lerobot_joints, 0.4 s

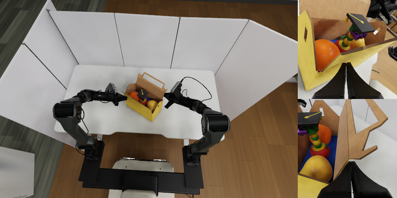R joints 3 93 -36 -75 -47 38, 339 -120 179, 50 75 -43, 84 -55 1, 0. L joints 8 99 -43 -77 66 108, 298 133 182, 18 -88 -43, -80 -39 45, 0. Camera -153 -38 1067, 46 2 -89, 5 -100 1
{"right_j1.pos": 2.5, "right_j2.pos": 93.0, "right_j3.pos": -36.1, "right_j4.pos": -74.6, "right_j5.pos": -46.9, "right_j6.pos": 38.4, "right_grip.pos": 0, "left_j1.pos": 7.8, "left_j2.pos": 98.7, "left_j3.pos": -42.9, "left_j4.pos": -77.5, "left_j5.pos": 65.8, "left_j6.pos": 108.2, "left_grip.pos": 0}

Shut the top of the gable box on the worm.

{"right_j1.pos": 10.1, "right_j2.pos": 86.1, "right_j3.pos": -32.4, "right_j4.pos": -70.8, "right_j5.pos": -42.6, "right_j6.pos": 40.8, "right_grip.pos": 0, "left_j1.pos": 3.1, "left_j2.pos": 102.1, "left_j3.pos": -52.4, "left_j4.pos": -78.9, "left_j5.pos": 64.3, "left_j6.pos": 101.1, "left_grip.pos": 0}
